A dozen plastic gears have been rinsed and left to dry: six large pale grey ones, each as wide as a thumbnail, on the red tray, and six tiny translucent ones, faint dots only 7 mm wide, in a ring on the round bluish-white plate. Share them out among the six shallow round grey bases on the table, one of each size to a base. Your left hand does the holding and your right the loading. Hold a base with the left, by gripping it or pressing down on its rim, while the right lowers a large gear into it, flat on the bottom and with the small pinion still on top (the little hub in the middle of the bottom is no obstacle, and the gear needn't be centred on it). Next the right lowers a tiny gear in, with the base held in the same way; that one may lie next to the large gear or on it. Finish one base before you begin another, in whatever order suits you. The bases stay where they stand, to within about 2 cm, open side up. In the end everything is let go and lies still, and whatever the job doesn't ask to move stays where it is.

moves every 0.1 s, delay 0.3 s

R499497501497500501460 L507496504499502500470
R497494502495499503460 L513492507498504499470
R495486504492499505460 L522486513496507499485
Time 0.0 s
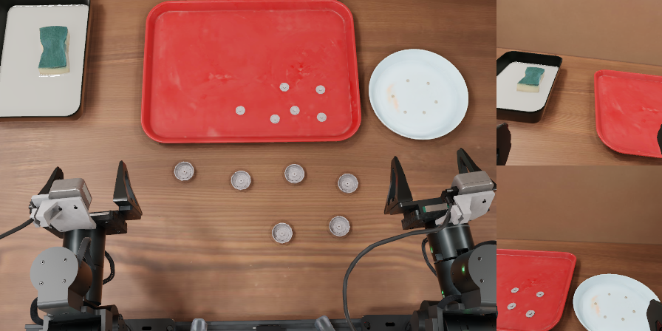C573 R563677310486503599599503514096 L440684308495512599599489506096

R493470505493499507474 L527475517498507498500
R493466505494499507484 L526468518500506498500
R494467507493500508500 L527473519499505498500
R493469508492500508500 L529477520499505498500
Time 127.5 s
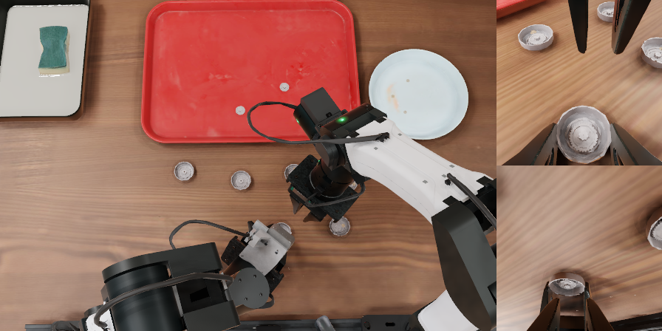C573 R522715297472592474574504433018 L512724290556546569577501437035

R535489540511496495500
R535492539510497494500
R536495538508497492500
R538496537507497492500
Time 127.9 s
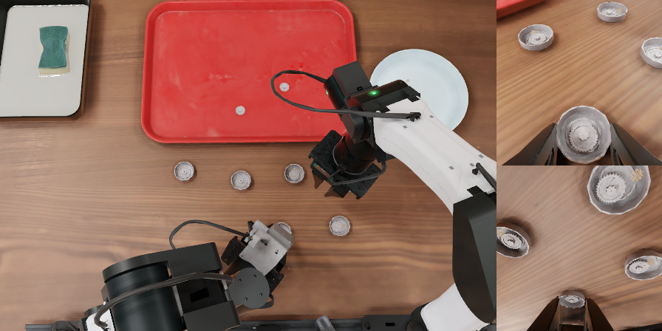C573 R531712307474595482574508434018 L512724290556546569577501437035

R537496538508497492500
R538495538508497492500
R539495537508497491500
R539495536507497491500
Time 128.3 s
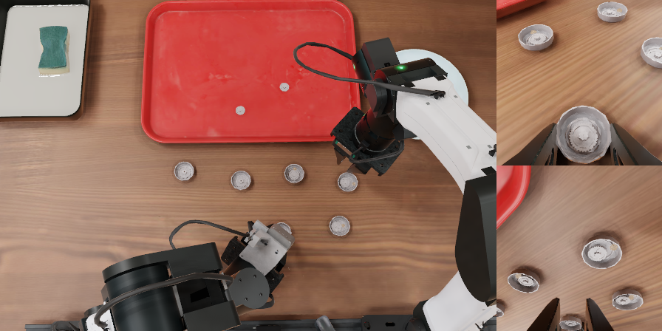C573 R540711316478597487575508434018 L512724290556546569577501437035

R540496536507498491500
R541497536507498491500
R540498535506498491500
R540501535506498491500
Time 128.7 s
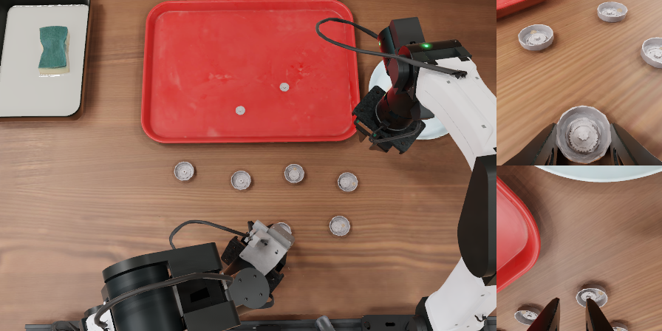C573 R551711327485599494575507435018 L512724290556546569577501437035

R538503534506498491500
R535504530505498492500
R528501525504498493500
R523503521504498494500
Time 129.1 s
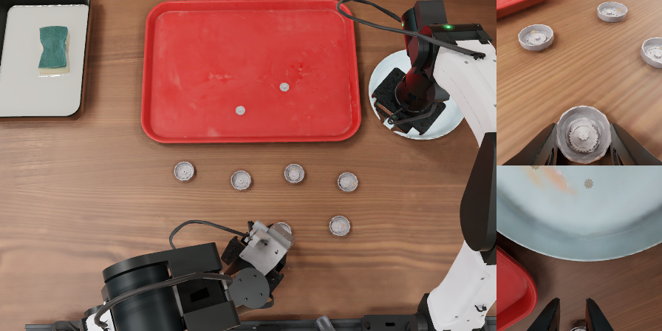C573 R561712336492600498576505435018 L512724290556546569577501437035

R520504519504498495500
R519506516503499496500
R518504515502499496500
R515503513502499497500
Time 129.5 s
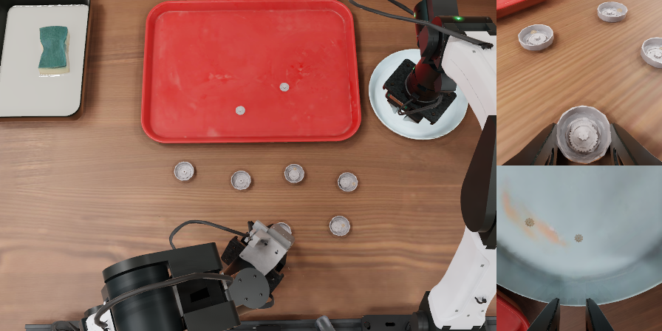C573 R567715342496600500576503435018 L512724290556546569577501437035

R512503512503499497500
R511504511502499497500
R511505508
R511507507
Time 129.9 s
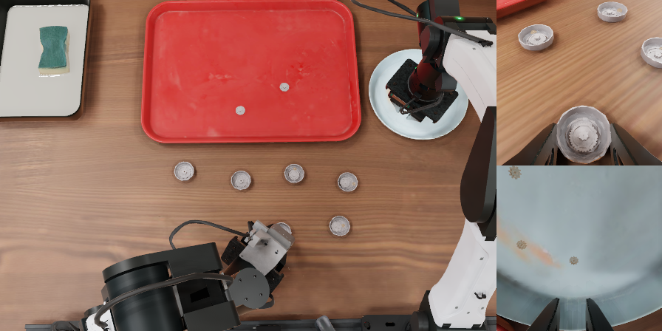C573 R569718343498600500577502436018 L512724290556546569577501437035

R510503507
R510501506
R510500505
R510500505
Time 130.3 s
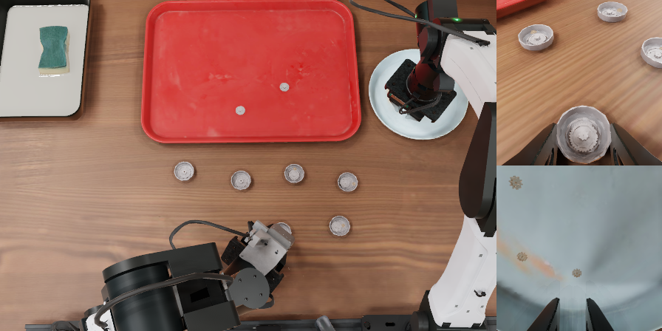C573 R570720345498600501577502436018 L512724290556546569577501437035

R510500505
R510500505
R509499505
R506498505
R503497505
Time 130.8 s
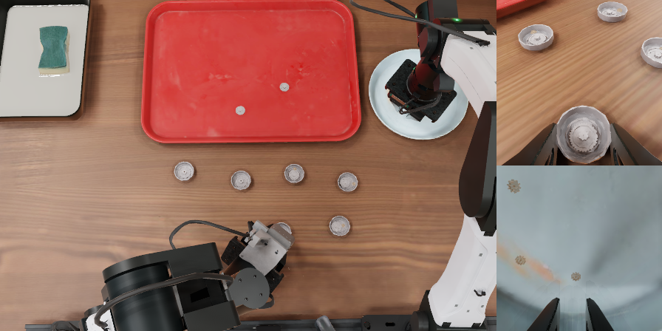C573 R570721345499600500577501436018 L512724290556546569577501437035

R501498503
R500498503
R500498502
R500498502
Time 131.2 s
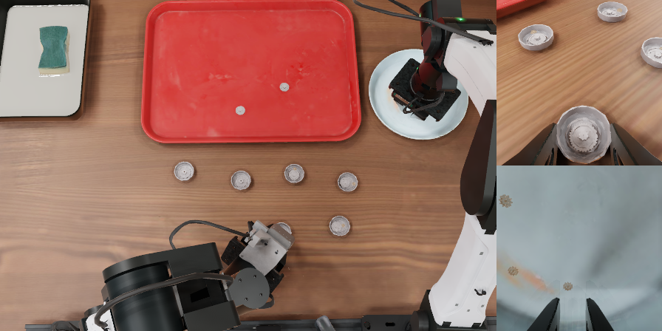C573 R572721345500600501577500437018 L512724290556546569577501437035

R500498502
R500498502
R499498502
R500498502
R499499502
R500499502
R499499501
R500499501
R500498501
R500498501
R499498502
R500498501
R499501501
R498504501500501501500
R497507500499501502500
R497509499
R497509500
R497507499
R497507498498500502500
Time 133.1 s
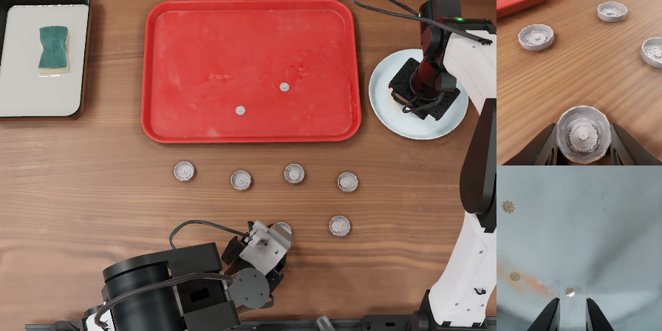C573 R572722346500600501577500437018 L512724290556546569577501437035

R497507496498500502500
R497508495497500502500
R497506495498500502500
R497507495497501502500
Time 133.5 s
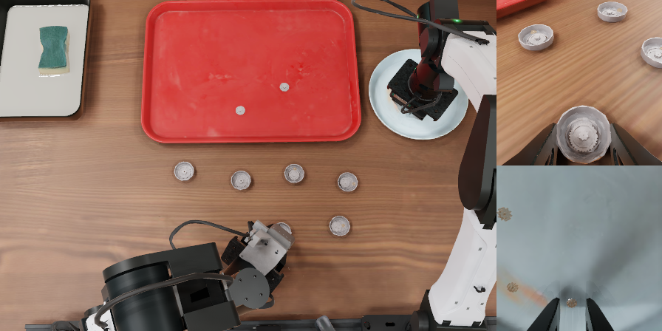C573 R572724346500600501577500437018 L512724290556546569577501437035

R500500500500500500500
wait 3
R500500500500500500483
R500500500500500500483
hold
hold
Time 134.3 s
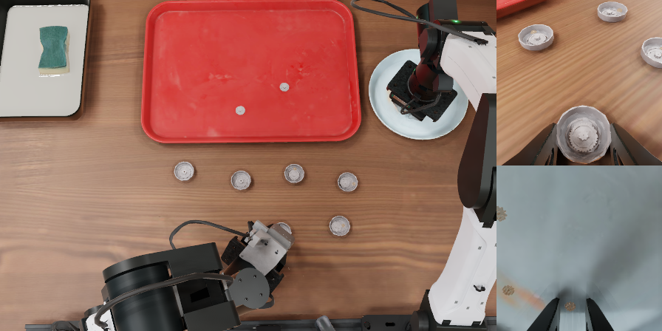C573 R572725346500600500578500437018 L512724290556546569577501437035

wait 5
R500488503503500500496
R500475507507500500496
R494463500508500501496
R489451493508500502496
R479454482506500503496
R469468471501500505496
R464482466497500506496
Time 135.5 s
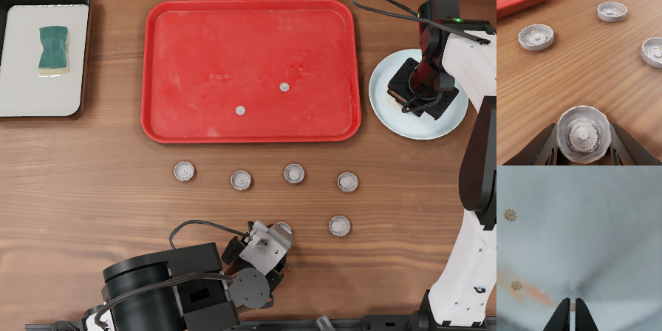C573 R573721347501600504578502437005 L512724290556546569577501437035

R459489464495500507496
R459490464495501508496
R460489465496502508496
R460490465496502508496
